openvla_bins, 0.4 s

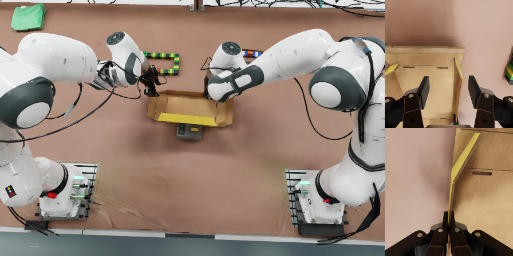R 60 -161 1194, -22 34 92, -3 93 -35, 4. L -159 -177 1142, 27 35 90, 8 -94 34, 56. Camera 1094, -1 -35 -94

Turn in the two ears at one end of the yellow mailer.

128 128 128 128 128 128 0 129 128 127 128 128 128 163
